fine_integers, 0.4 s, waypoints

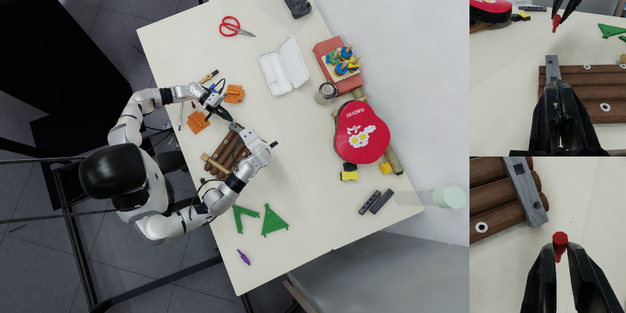R 416 10 109, 27 39 -88, 91 21 37, 11. L 345 147 92, 50 -85 -17, -86 -51 0, 0. Camera 240 -160 1040, 7 17 -98, 93 -37 0
41563,957,10903,-18121,-24270,-7668,1069,34532,14673,9177,17517,-9914,14707,0

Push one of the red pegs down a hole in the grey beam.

42036,3032,11372,-20876,-20179,-8047,0,34530,14671,9182,17518,-9897,14694,0
